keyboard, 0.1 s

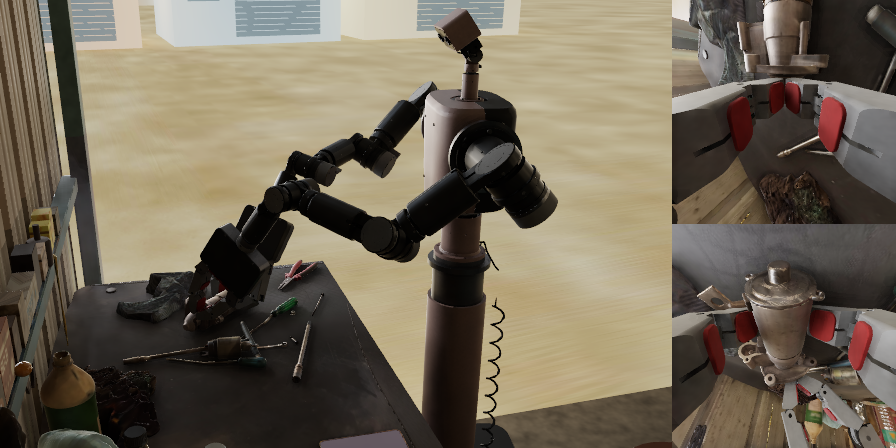R -281 833 1666, -41 84 -36, 81 16 -57, 36. L -334 794 1541, -51 80 32, 68 60 -43, 11. Base. Camera 856, 0 34 94, 100 0 0

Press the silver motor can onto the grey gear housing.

R> x34 L> x1
